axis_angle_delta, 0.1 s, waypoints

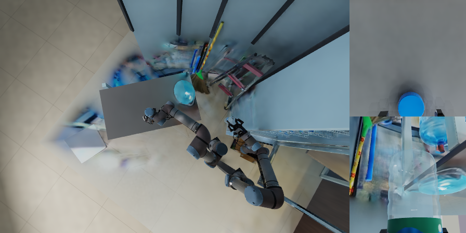R 198 408 228, 2 93 -36, -100 2 0, 53. L -354 866 30, 0 0 -100, -66 -75 0, 50. Camera -272 614 1488, 6 9 -99, 82 -58 0

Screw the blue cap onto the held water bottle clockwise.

right position: 0.0 0.0 0.0; rotation: -1.00 -0.01 0.06 0.3; gripper: 1.4
left position: 0.9 -0.7 -1.8; rotation: 0.42 0.00 0.91 0.2; gripper: 5.1
